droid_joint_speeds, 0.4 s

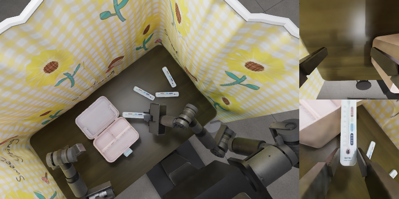R joints 115 -112 -107 -98 -2 95 -37, 423 6 151, 46 35 -82, 80 -57 20, 29. L joints -115 -87 104 -110 -12 133 -21, 450 428 137, -1 0 -100, 3 -100 0, 80. Camera 313 54 1350, 14 -9 -99, -54 -84 0

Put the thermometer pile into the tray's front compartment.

[0.65, -0.12, -0.35, 0.62, 0.60, 0.28, -0.50, 0.72, 0.00, 0.00, 0.00, 0.00, 0.00, 0.00, 0.00, 0.00]
